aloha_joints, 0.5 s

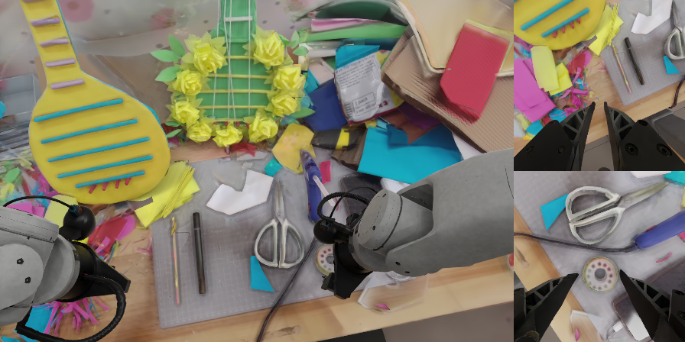R joints -165 45 116 -125 94 24 -21, 262 -148 15, 11 18 -98, 83 -56 -1, 74. L joints 137 21 -113 -134 -128 40 39, 284 221 130, 13 -6 -99, -42 -91 0, 20. Camera 110 16 824, 39 -7 -92, -19 -98 0
[2.393, 0.372, -1.964, -2.336, -2.240, 0.705, 0.685, 0.24, -2.888, 0.789, 2.019, -2.179, 1.635, 0.414, -0.365, 0.91]

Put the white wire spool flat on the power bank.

[2.393, 0.372, -1.964, -2.336, -2.240, 0.705, 0.685, 0.24, -2.890, 0.799, 2.012, -2.174, 1.639, 0.404, -0.377, 0.16]
